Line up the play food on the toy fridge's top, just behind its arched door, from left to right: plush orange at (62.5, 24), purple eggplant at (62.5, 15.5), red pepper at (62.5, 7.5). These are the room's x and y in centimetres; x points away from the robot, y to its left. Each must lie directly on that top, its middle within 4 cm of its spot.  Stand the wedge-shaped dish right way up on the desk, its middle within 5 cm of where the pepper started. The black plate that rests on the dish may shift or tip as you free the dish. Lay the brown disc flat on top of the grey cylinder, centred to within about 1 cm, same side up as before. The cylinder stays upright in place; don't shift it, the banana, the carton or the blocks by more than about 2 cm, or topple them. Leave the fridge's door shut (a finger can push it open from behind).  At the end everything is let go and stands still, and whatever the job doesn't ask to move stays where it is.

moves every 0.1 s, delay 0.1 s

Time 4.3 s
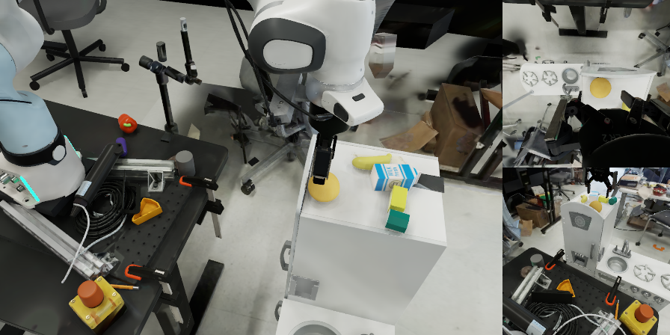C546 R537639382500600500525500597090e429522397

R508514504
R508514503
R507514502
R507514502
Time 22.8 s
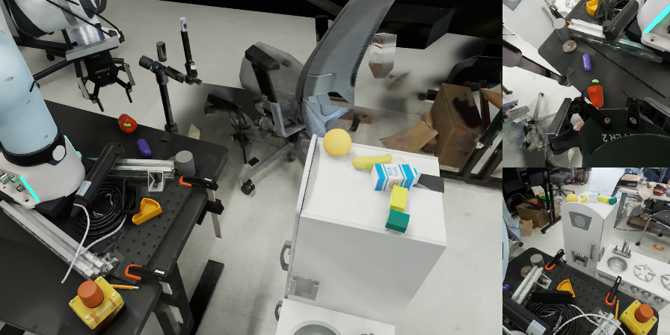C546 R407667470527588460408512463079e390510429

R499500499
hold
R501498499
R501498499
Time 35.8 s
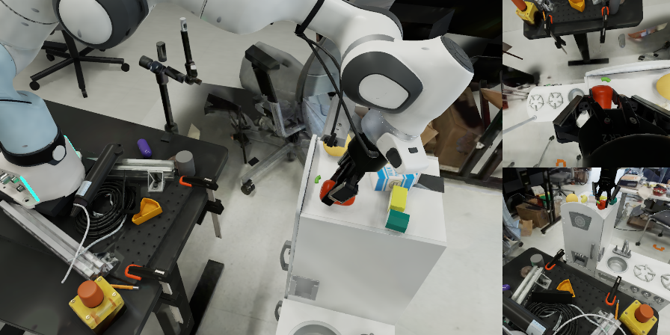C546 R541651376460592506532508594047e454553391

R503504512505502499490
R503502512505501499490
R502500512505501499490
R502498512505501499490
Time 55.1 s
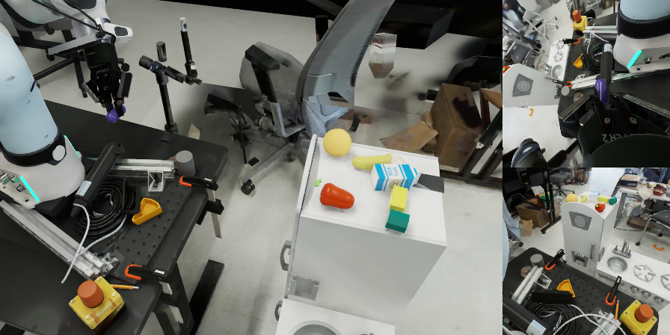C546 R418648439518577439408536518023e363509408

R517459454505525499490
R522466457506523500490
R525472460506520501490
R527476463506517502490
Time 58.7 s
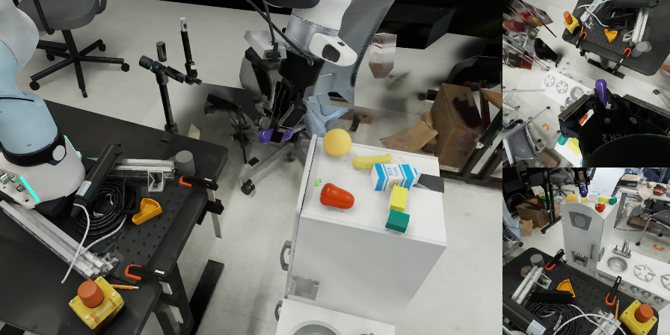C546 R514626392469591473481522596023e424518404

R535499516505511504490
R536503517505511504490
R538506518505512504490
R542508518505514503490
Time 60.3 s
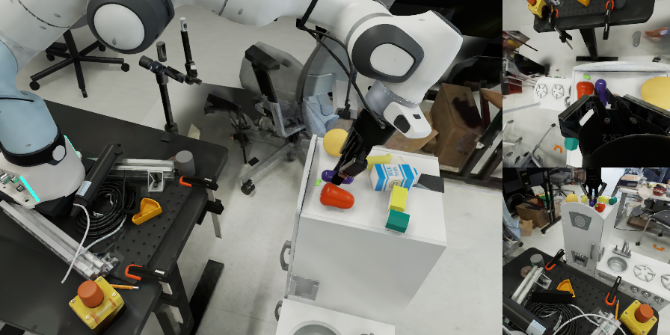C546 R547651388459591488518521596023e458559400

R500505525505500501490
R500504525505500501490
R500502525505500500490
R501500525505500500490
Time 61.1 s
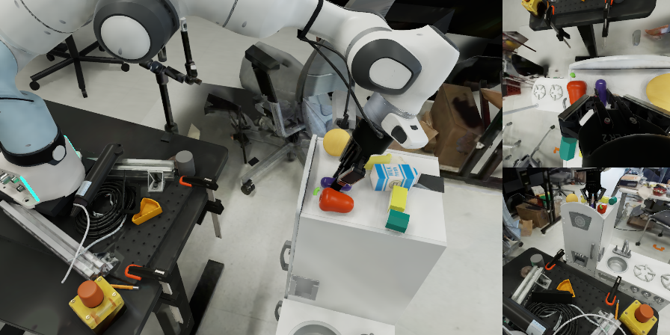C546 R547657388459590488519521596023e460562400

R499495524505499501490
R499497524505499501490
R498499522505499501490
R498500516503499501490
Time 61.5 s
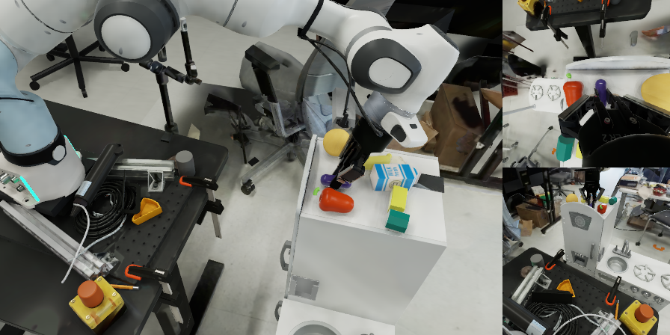C546 R547657391459591491520519596023e460562400

R497501511
R497501509502499501517
R497501509502499501517
R497501509502499501517
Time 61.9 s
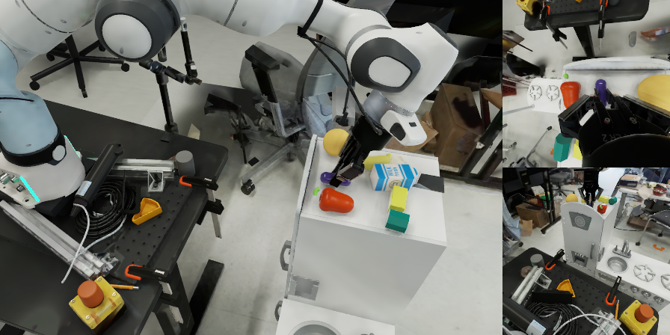C546 R547657392459591491519518596026e460562401

R497500509502499501510
R498500509
R498500509
R498500508
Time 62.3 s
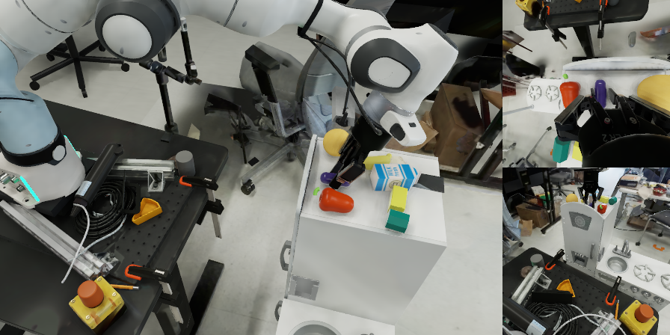C546 R547658392459591492519518596040e460563401

R498499506
R498499503
R497499501
R497499499
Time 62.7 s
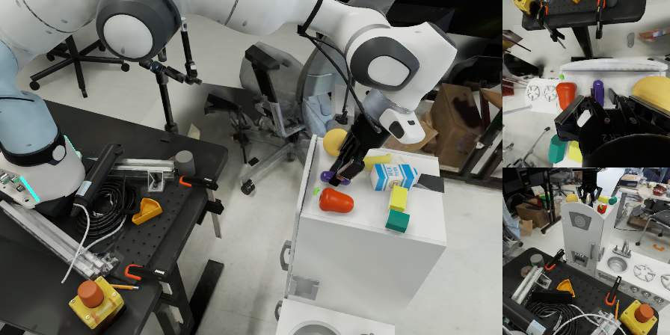C546 R547658394459591492519517597040e460563401

R497499499
R497499499
R498499499
hold
hold
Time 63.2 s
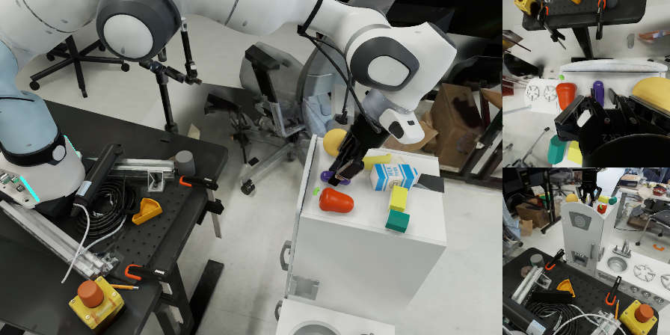C546 R547658394458591493518516597040e460562401

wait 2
R501485499
R503471500
R498451501499496501500
R493434502499494501500
R480440502498490501500
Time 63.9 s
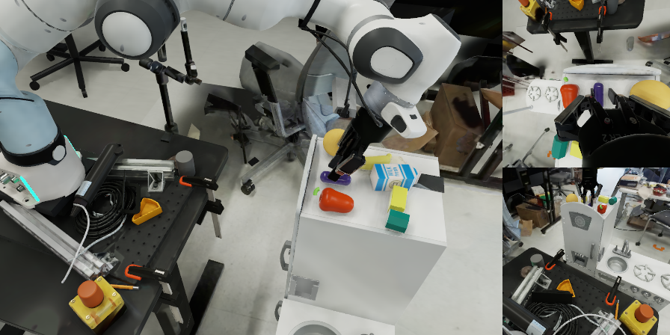C546 R546652394457590493517516597040e459560402

R468451501496488502500
R456466499495486503500
R461480497495489503500
R458490496495488501500
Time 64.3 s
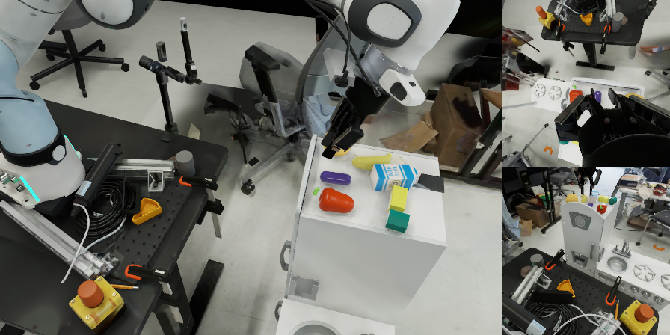C546 R541638396456589489508516598040e454550403

R456497495496487500500
R450500494496486500500
R459498495496488499500
R458499495496488498500
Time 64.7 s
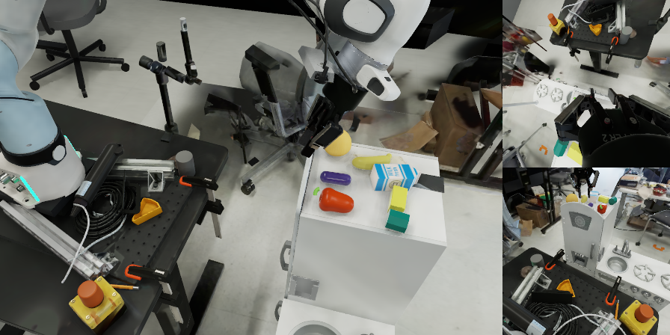C546 R529637396454587482497519598040e447539403

R457500495497488497500
R453503495497487497500
R463501495497489497500
R462502495498489497500
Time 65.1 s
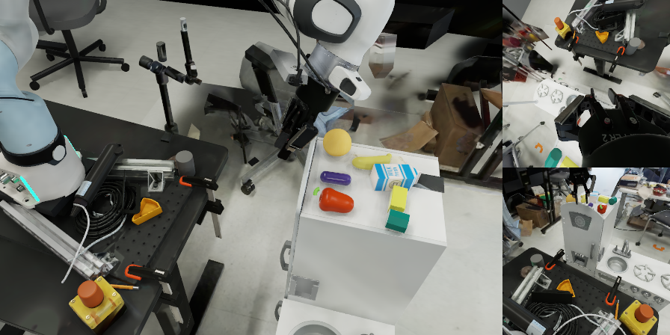C546 R515639395454585476486520597040e438529404

R461503495498488496500
R458505495499487496500
R467503495499489496500
R466502495500489495500
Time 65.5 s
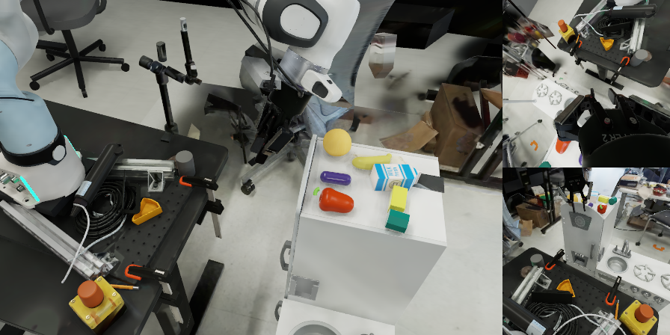C546 R505642395455585471478520595040e431523405

R465503494500489495500
R461504494501488494500
R469502495500490495500
R468501495501489494500
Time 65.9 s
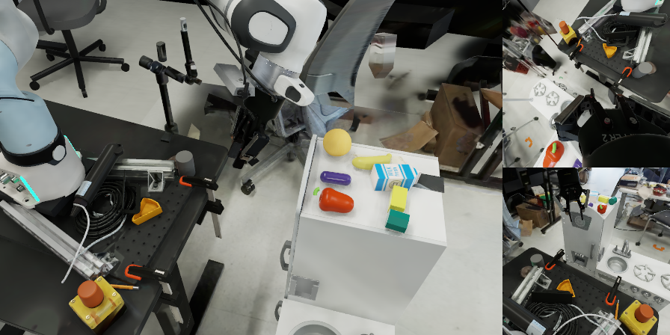C546 R493645395458585468469519593040e423517405

R467502495502489494500
R463503495503488493500
R472501495503490494500
R471501494504490493500
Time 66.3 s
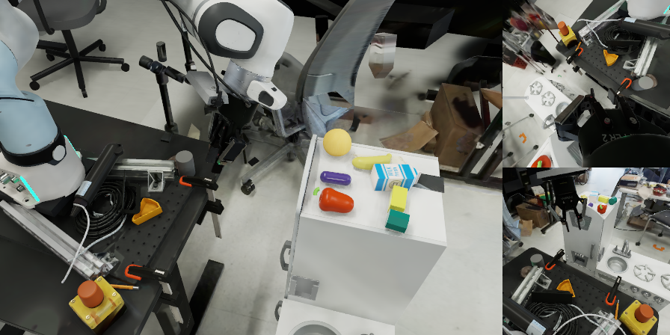C546 R479649394461586467461517590040e413513405

R470502494505490493500
R466505494506490493500
R474502495504492493500
R474505495505492493500
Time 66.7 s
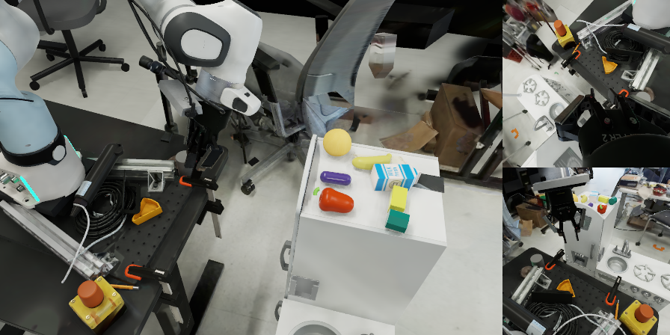C546 R469652393464588469455513588040e406510405

R474508494507492493500
R471512493508491493500
R479508494507493494500
R482511494506494494500
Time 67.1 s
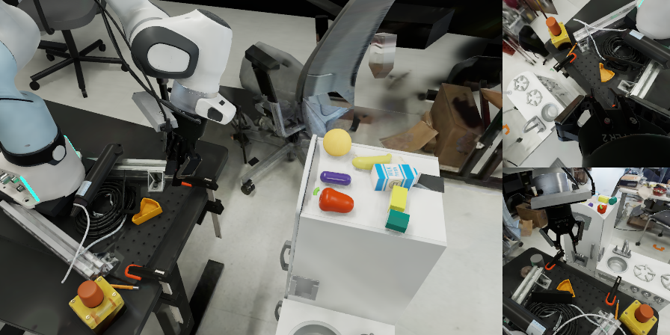C546 R456658392468591473449507586040e398508405

R487512495506494494500
R490514495506495494500
R492513494505495494500
R498509494503496495500
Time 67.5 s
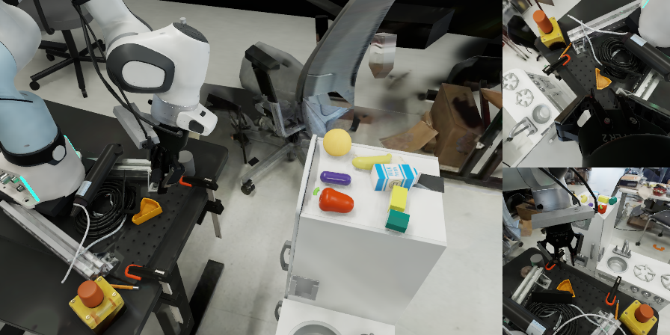C546 R448663392470593478446502584040e395508405

R503507494502496495500
R507507494502497495500
R509507494502497495500
R509508494501498496500
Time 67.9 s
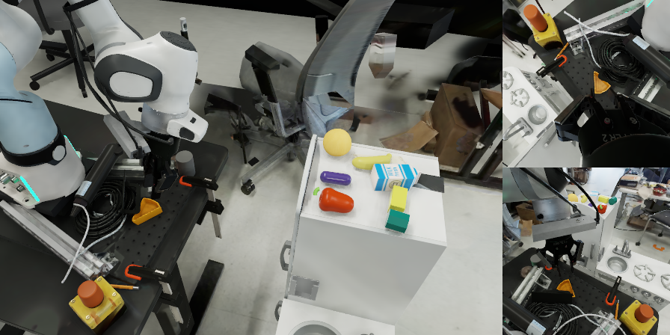C546 R445666391471594480444501583040e396508404

R509508495501498496500
R509508495501498496500
R510509495501498496500
R511506495501498496500
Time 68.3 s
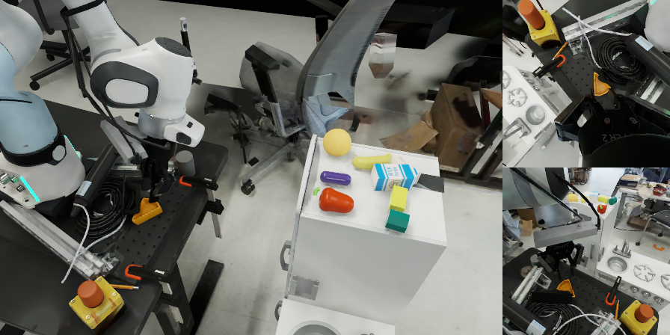C546 R443669391472594480443500582040e397508403

R512504496500499496500
R513501496500499497500
R514500496500499496500
R514499496500499496500
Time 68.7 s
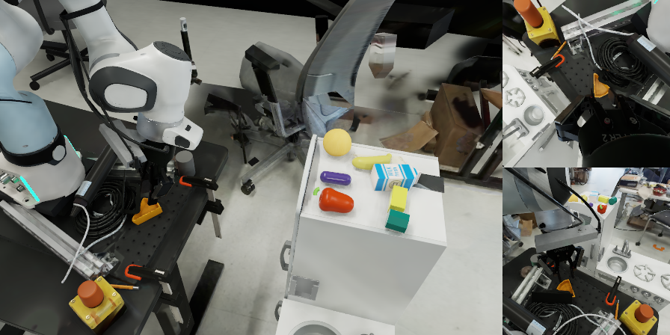C546 R442670391472594481443499582040e399508403

R515499496500499496500
R512499496
R509499497
R507499498
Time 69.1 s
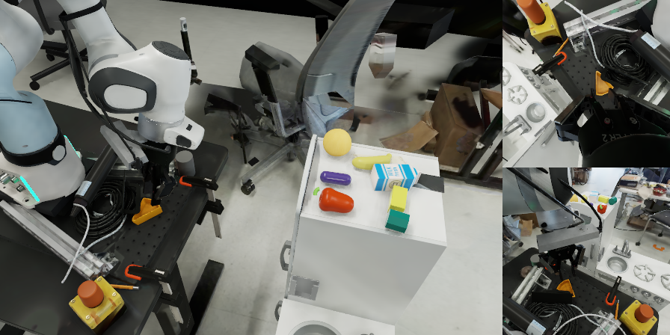C546 R445670390474595481442501581040e399508402

R504500500
R502501500
hold
hold
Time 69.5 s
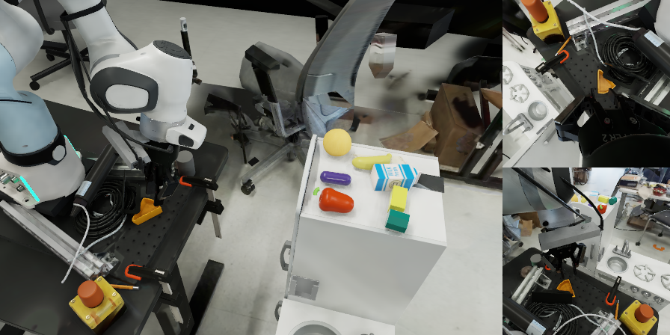C546 R446670389475595481442501581040e399508402

hold
hold
hold
hold
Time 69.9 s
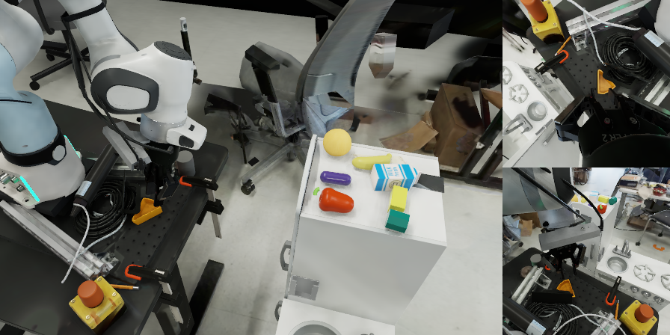C546 R446670389475595481442501581040e400508402

hold
R498503500500501500480
R496506499500500500480
R494509498501500500482
R492512497501500500493
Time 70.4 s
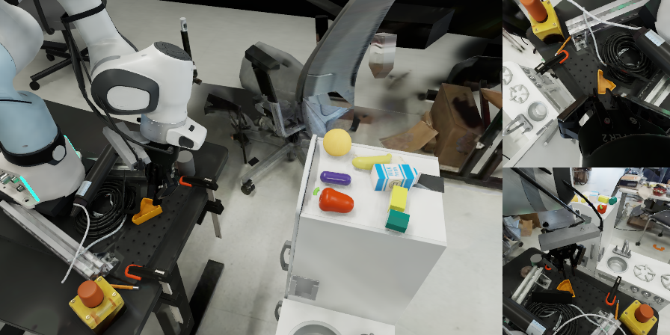C546 R446671389475595480442502581023e401509402

R491513497
R490513497
R490512499
R491512500
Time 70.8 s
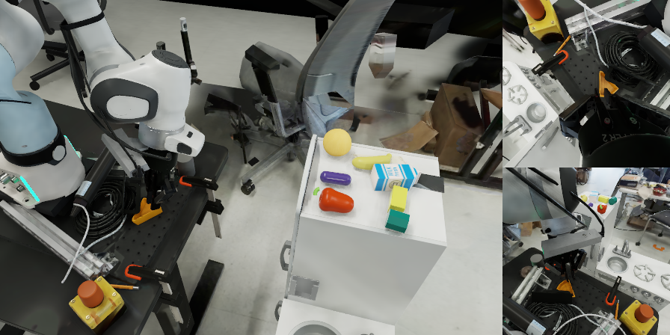C546 R445674388475595481442501581020e404510400

R493512501
R494512501
R495512500
R496512500502500500500
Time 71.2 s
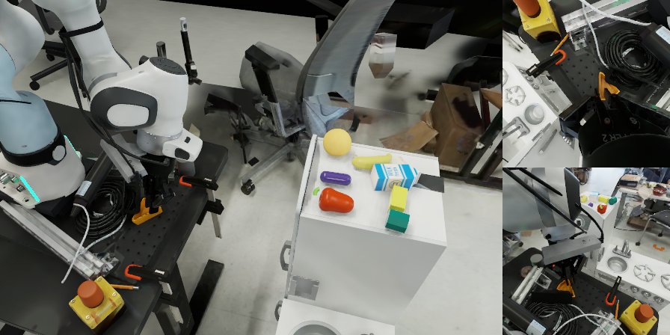C546 R443678388475595481442501581020e408511399

R498512499
R499511499
R500508499
R500506499
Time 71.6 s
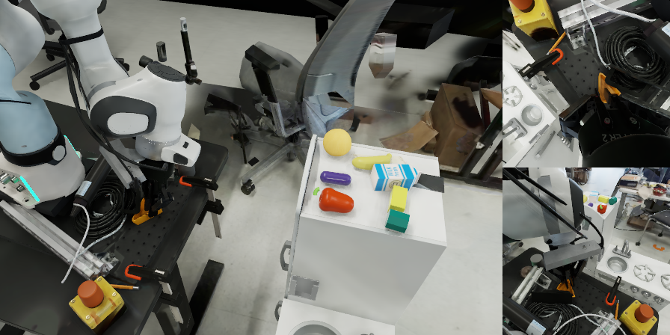C546 R442681388476595482442500581020e412513397

R500504500
R500502499
hold
R500501499
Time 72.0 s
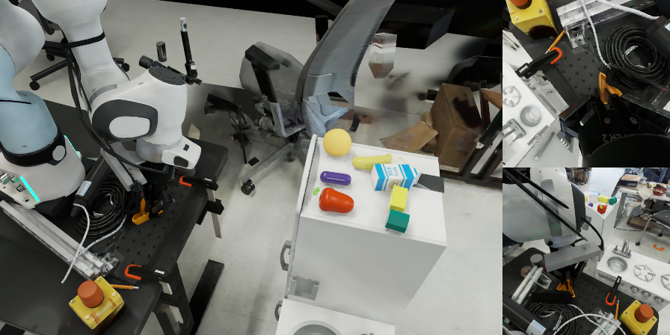C546 R442682388475595482442500581020e414513397

R500500500500500500480
R500500500500500500480
R500500500500500500482
R500500500500500500492
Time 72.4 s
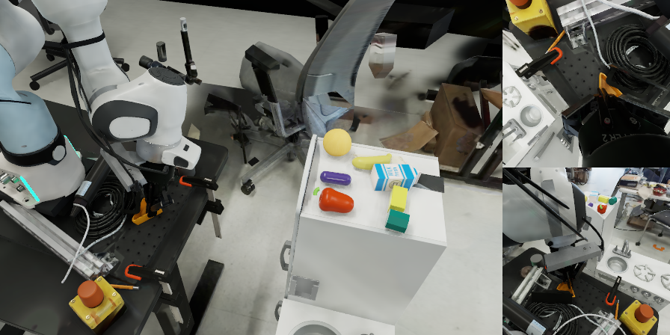C546 R442682388475595482442500581005e414514397

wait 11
R506500499
R512499498
R522495496
R529492495
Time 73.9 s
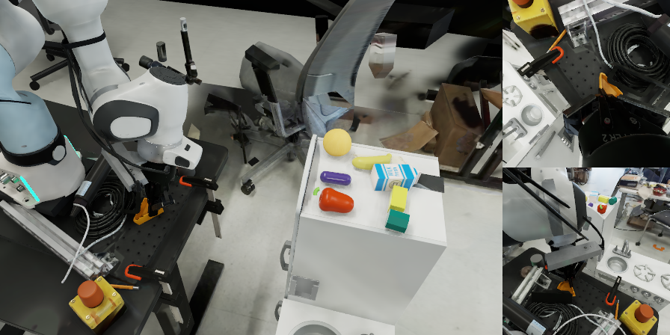C546 R444682387476596482442501581002e414513397

R525476498500495502498
R518461502500490503498
R504445512499485504498
R493432519498482503498
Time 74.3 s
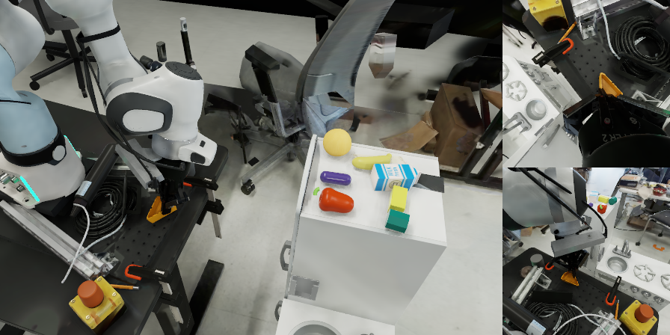C546 R452677387476595482440500580002e412512398

R489443516498485502498
R485459512498490501498
R484476506499494501498
R485488503501496502498
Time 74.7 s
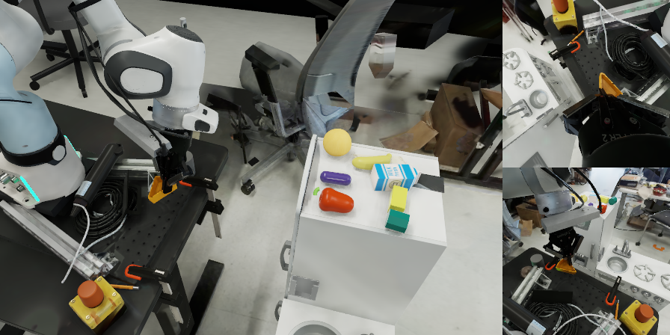C546 R454664391478595476431502572002e397508404

R487493503501497502498
R489495503501498502498
R492495503
R495495502
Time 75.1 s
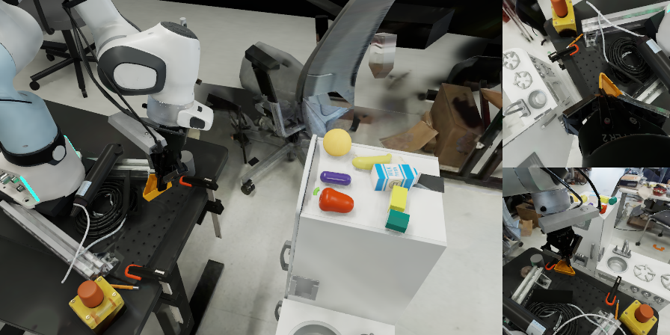C546 R451663391477594476429501571002e393507405

R498496501
R500497501
hold
hold
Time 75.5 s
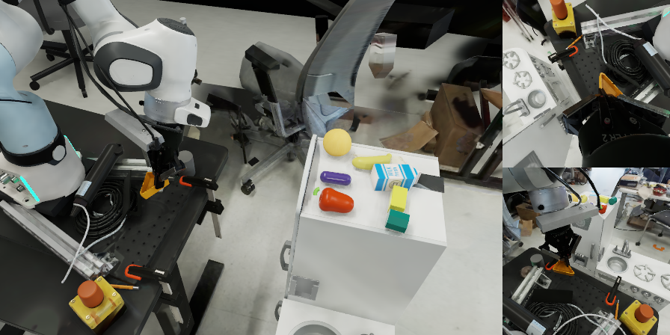C546 R450661392477594476429501570002e390507406

hold
hold
hold
hold
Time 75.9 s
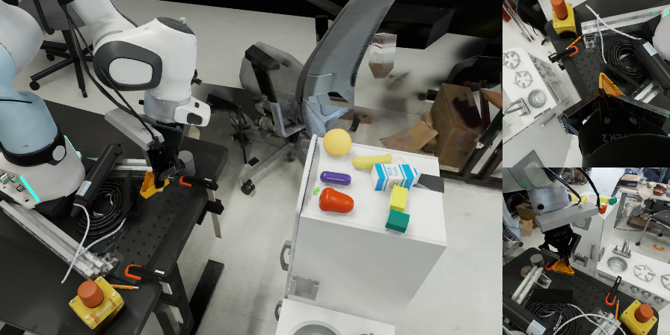C546 R450661392478594476429501570002e390507406

hold
hold
hold
hold
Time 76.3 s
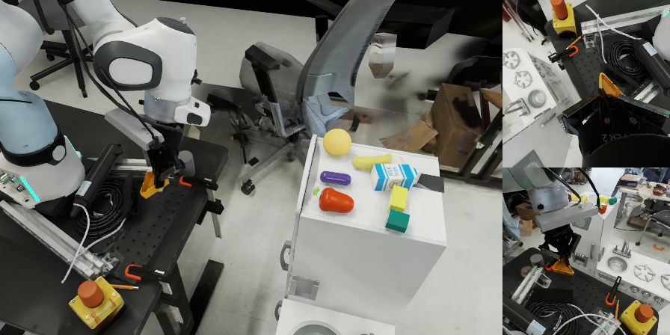C546 R450661392478594476429501570002e390507406

hold
hold
hold
hold
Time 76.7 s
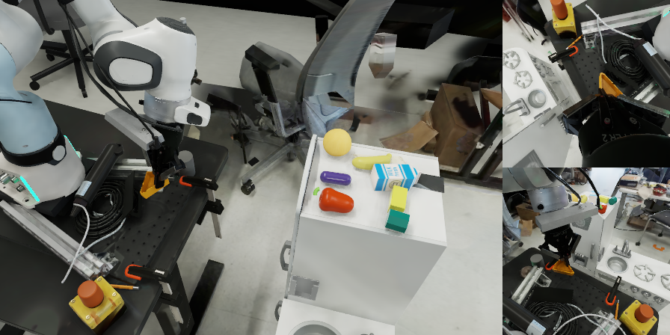C546 R450661392478594476429501570002e390507406

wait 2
R502501500
R502500500
R502500499
hold
